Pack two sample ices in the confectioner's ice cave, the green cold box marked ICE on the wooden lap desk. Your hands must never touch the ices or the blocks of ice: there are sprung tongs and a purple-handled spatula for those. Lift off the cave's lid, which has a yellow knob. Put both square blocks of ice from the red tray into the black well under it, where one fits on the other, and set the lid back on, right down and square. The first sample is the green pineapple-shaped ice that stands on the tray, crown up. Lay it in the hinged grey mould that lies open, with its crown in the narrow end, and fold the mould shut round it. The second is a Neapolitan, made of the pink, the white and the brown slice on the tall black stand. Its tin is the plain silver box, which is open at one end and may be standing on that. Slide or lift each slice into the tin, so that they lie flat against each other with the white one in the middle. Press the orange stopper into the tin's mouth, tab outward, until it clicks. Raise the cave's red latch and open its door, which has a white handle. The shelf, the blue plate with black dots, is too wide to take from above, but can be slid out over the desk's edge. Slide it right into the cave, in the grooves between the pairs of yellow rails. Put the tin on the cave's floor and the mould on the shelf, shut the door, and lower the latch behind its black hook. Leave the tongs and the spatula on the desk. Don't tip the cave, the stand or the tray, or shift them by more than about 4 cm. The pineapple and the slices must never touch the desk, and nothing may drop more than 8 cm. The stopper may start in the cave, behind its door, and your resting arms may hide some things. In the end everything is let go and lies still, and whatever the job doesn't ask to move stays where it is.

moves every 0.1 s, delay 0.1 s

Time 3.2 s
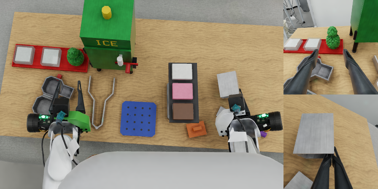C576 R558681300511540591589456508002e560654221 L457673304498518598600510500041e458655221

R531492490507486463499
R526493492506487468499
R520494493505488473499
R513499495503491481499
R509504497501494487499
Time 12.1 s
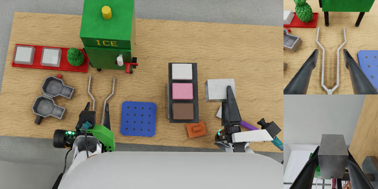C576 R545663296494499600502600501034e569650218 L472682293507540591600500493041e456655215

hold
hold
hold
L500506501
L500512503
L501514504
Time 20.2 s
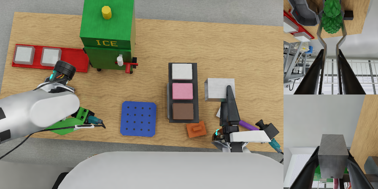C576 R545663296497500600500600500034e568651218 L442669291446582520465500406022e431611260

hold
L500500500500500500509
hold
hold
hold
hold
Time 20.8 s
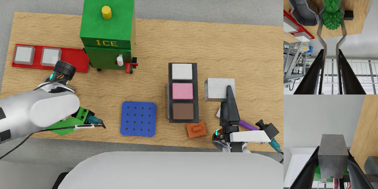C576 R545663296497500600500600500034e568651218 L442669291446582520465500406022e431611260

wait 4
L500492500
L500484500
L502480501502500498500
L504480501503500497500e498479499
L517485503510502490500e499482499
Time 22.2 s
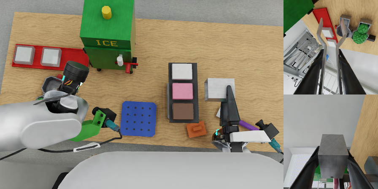C576 R545663296497500600500600500034e568651218 L463657294487582556461548421022e428606258

L548494503518525474500
L546494502517528476500
L542494503516530479500
L539496503514532481500
L532496501513531485500
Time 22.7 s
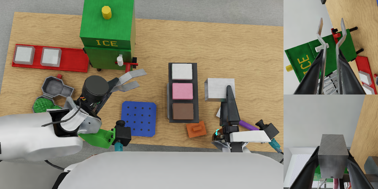C576 R545663296497500600500600500034e568651218 L488653296554551567463586464022e428611257

L527496500513530489500
L519498500510525493500
L513501500508520496500
L508507499505512498500
L505512499502505499500
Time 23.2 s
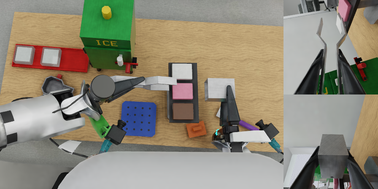C576 R545663296497500600500600500034e568651218 L499651296587528542470595498022e433614261

L502509498
L500504498
hold
hold
R496500499 L501503498499501500500
R492501499 L501505498499502500500
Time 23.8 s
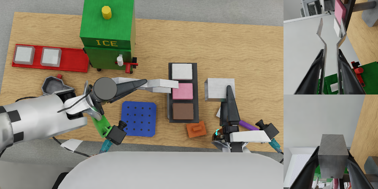C576 R545663296497500600500600500034e568651218 L500654296588527539471596500022e435616261

R491501499 L508504499
R492501499500499500490 L515501500
R495500499 L517500500
L517499500
L515499500
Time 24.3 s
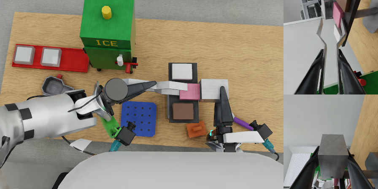C576 R541663295496499600500600501034e566652218 L506655295589527537471596500022e438618263

L514500501
L514500501
L515500500
L513499500
L512499500
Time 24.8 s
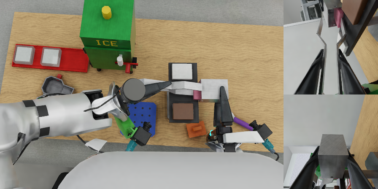C576 R541663295496499600500600501034e566652218 L513655295589527537471596500022e443619265

L507500501
L502500501
hold
hold
hold
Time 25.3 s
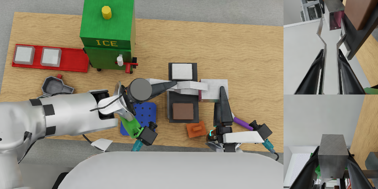C576 R541663295496499600500600501034e566652219 L515655296589527538471596500022e445619266

R505501502 L494492500
R510501504 L489484501500500501500
R507502512 L486484508501501508500
R502503520 L485487514501502514500
R499502523 L483489520500500517500
R499502523 L482490525500499520500
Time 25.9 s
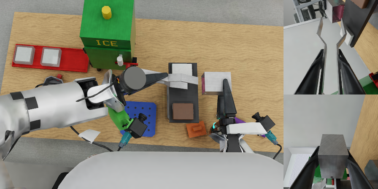C576 R544665301496500600500600500034e565652222 L509650299584540536457590500022e441612266

R496502515 L487493519501499516500
R493500508 L492496512501499511500
R495500503 L496504505500500506500
L500508503
L500508500
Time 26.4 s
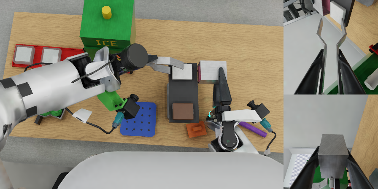C576 R542665306496499600500600501034e562652228 L504648307574556538439579500022e443606267

L500503499
hold
hold
R499500501 L501502500
R498500501 L503504500
L509503500
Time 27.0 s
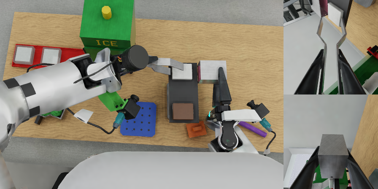C576 R542665307496499600500600501034e562652228 L505650307574556537439579500022e444607268

L515501501
L517500501
L516500500
L515500500
L515500500
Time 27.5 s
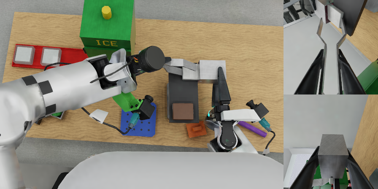C576 R541665307496499600500600501034e562652228 L512651307573557537439579500022e449608269

L514500501
L514500501
L513500500
L512500500
L506500501
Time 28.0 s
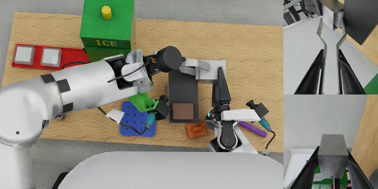C576 R541665307496499600500600501034e562652228 L519651307573557537439579500022e455609271

hold
hold
hold
R505500497 L494493499
R510500494 L488485498
R508502483 L485488492502501493500
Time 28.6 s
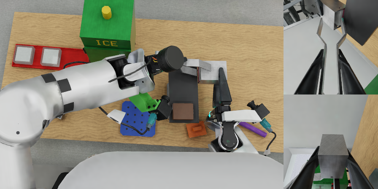C576 R542665306496499600500600501034e563652227 L518649306573557537439579500022e453609270

R503503474 L485497486502503487500
R501504469 L477508473500503483500
R501504468 L470512463500502479500
R501504468 L469514463498500481500
R501504469 L473513467497498484500
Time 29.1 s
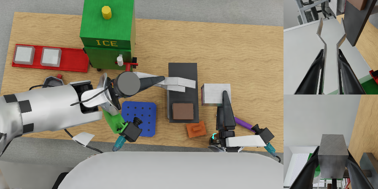C576 R543666292496499600500600501034e566651216 L507649294588532535465594504022e438612264

R498503479 L480511475498497487500
R494502488 L485510481498497490500
R495500495 L492511489499498495500
R498500498 L498513496e499514493
L500508499e500511495
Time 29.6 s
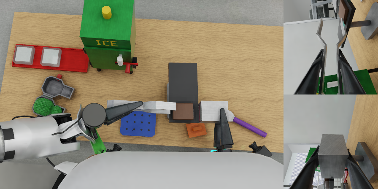C576 R542667284496499600500600501034e567650210 L498655285591517538482598500022e430618257

L500503499
hold
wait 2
R499500500500500499490 L501501500
R498500500 L503502500499500499500
L509501500
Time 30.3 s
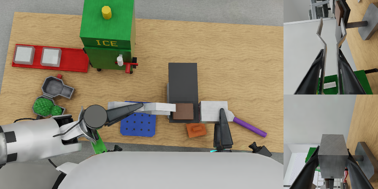C576 R542667284496499600501600501034e567650210 L499657284591517538482598499022e430621256

L515500500
L517500500
L516500500
L515500501
L515500501
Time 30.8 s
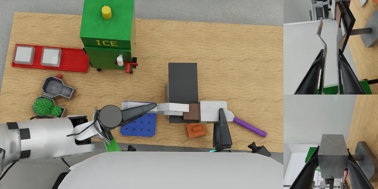C576 R541667284496499600501600501034e566650210 L506657284591516537483599499022e435623259

L514500500
L514500500
L513500500
L511500500e507507500
L506500500e503506499
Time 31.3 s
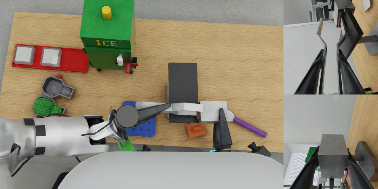C576 R541667284496499600501600501034e567650210 L513657284591516538483599499022e439625261

L502500499
hold
hold
R508498501500501501490 L494493500499499499500
R516495502500502502490 L487486500497498498500
R527490506501509507490 L481493503489491491500
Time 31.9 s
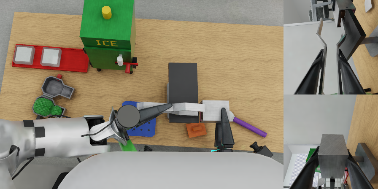C576 R543667285497500600500600500034e567650210 L512655284591516538484599497022e438626260

R535488511502516513490 L478504505481486485500
R536487513502517514490 L474513504476482480500
R533487512503515513490 L470515506474478478500
R524490509503511509490 L470519505474476478500
R515493506502507506490 L472519505475476478500e494522472
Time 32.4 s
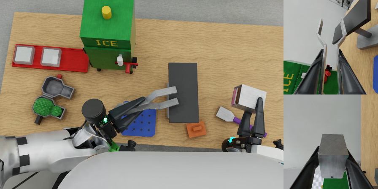C576 R560661289523498597480598507034e568649211 L499658288579508561523589459022e432630252

R507496503501503503490 L474526504472477480500e497523471
R502498501 L474533504469477482500
L475535503471477482500
L475535502472476481500
L474531502476476481500e506517477
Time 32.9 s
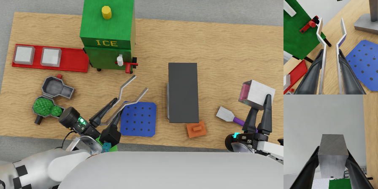C576 R563660290527498596476597509034e568650211 L485674291551525582570544444022e431639241

L475526503480475481500e508516477
L478520504485478482500
L483513506491482485500
L488512506495488490500
L493514504498493493500
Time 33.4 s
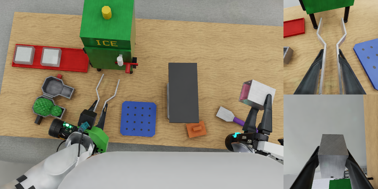C576 R563660290527498596476597509034e568650211 L474684294528538588595504469022e435645233

L496514502499496496500
L499514501
L500508501e508505497
Le504503496
hold
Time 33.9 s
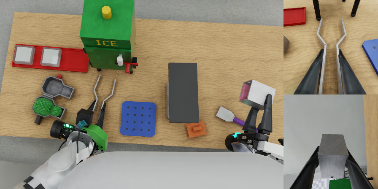C576 R563660291527498596476597509034e568650211 L472690295525538589596499473022e439648232

hold
hold
hold
L500501499499500500519
L500501499499500500519
L500500500500500500510
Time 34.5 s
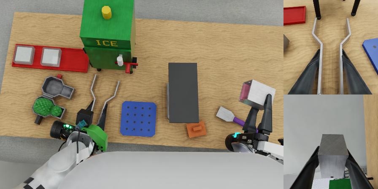C576 R563660291527498596476597509034e568650211 L472690295525539589596499473035e439648232

L501499500
hold
hold
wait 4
L499486498
L498474495
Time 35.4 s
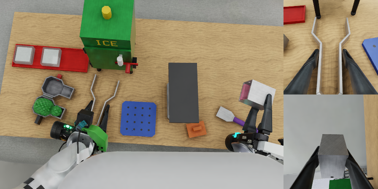C576 R563660291527498596476597509034e568650211 L473689294525539589596499473040e438647232

L499463499502510497500
L502455505504519494500
L502445513506524495500
L504440516507526496500
L503436517509524499495
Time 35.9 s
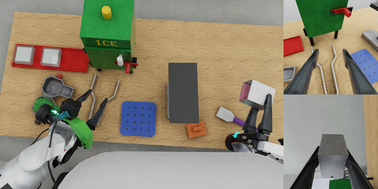C576 R563660291527498596476597509034e568650211 L475667296553531579584493446040e426638234

L502436516510522501495
L501439518511518503495e495482515
L501443519511514504500e500487516
L501457526506507502500
L502469532
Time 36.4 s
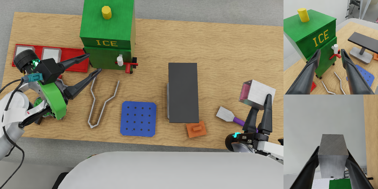C576 R563660291527498596476597509034e568650211 L476637305577523560561506421034e423627242

L503482535498498498500
L503490537495495498500
L503495528495496499500
L502496518496497499500
L501499509
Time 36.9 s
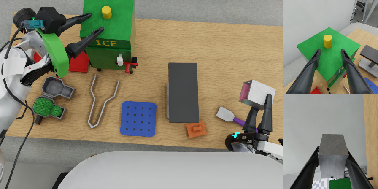C576 R563660291527498596476597509034e568650211 L478630321574525562564500423034e431626254

L500499503
hold
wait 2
L507503506
L514506513
L515506512
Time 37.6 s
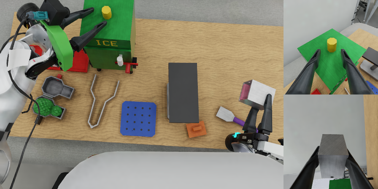C576 R563660291527498596476597509034e568650211 L480631324573526563565499424034e434626257

L511505510
L506503505501501500465
L502500501501501500465
L500499500500500500480
L500499500500500500485
